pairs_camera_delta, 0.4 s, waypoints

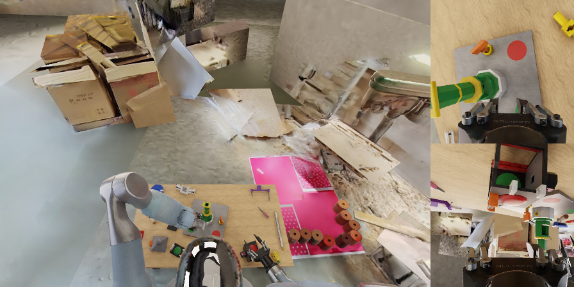R 184 505 1145, -46 -45 77, -87 39 -29, 60. L -90 450 1217, 17 41 90, -37 87 -33, 31. Camera 1676, 2 -68 -74

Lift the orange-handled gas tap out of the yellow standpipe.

R: position x=-1 y=+1 z=+0 rotation rx=-0.1 ry=-0.2 rz=-0.2 grip=+1 | L: position x=+37 y=-1 z=-9 rotation rx=-0.4 ry=+3.6 rz=+17.3 grip=-1
